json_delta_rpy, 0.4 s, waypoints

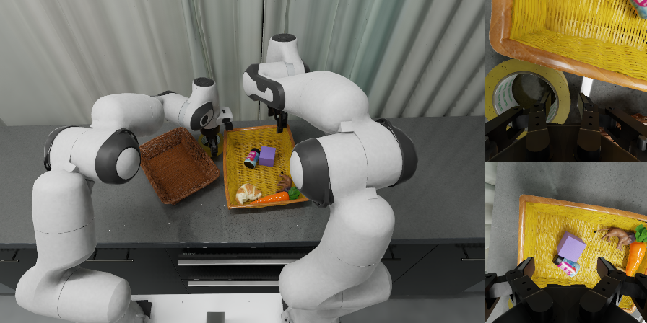R 580 -224 204, 0 0 -100, -97 -25 0, 85. L 605 17 41, -2 0 -100, -97 -25 2, 38. Camera -218 -88 982, 62 -1 -78, -4 -100 -1

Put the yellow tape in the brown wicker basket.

{"right": {"position": {"x": 0.1, "y": 0.0, "z": 0.0}, "rotation": {"roll": 0.0, "pitch": 0.0, "yaw": -0.1}}, "left": {"position": {"x": 3.6, "y": -3.5, "z": -10.9}, "rotation": {"roll": -0.6, "pitch": -0.9, "yaw": 0.5}, "grip": 0.00}}
